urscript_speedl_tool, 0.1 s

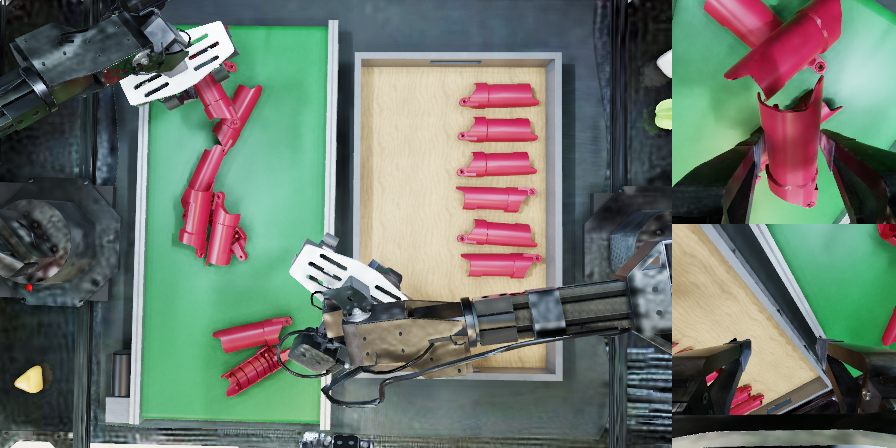R 1 726 -21, -6 95 32, -84 -22 50, 58. L -205 765 222, 9 99 10, 90 -13 43, 36. Camera 885, -3 100 3, 100 3 0

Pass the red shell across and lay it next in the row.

speedl(in_tool([0.020, 0.046, -0.019, -0.17, -0.02, -0.28]), a=5) # right
rq_move(24) # right
speedl(in_tool([-0.104, 0.075, -0.031, 0.23, -0.13, 0.29]), a=5) # left
rq_move(255) # left
